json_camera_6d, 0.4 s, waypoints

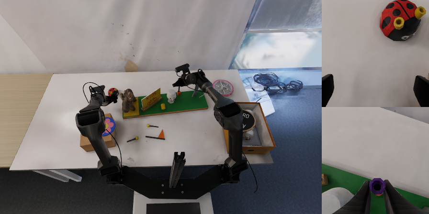R 125 -161 1063, -28 -3 96, 89 -39 25, 15. L -357 -34 1096, -13 6 99, 95 -26 14, 97. Camera 966, -1 -55 -84
{"right": {"position": [0.125, -0.161, 1.063], "rotation": [-0.367, -0.920, -0.139, 0.886, -0.391, 0.248], "gripper": 0.015}, "left": {"position": [-0.357, -0.034, 1.096], "rotation": [-0.269, -0.963, 0.027, 0.954, -0.262, 0.142], "gripper": 0.097}}

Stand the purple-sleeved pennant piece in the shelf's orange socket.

{"right": {"position": [0.125, -0.164, 1.058], "rotation": [-0.365, -0.918, -0.157, 0.884, -0.395, 0.250], "gripper": 0.000}, "left": {"position": [-0.357, -0.032, 1.097], "rotation": [-0.270, -0.962, 0.029, 0.954, -0.264, 0.139], "gripper": 0.098}}
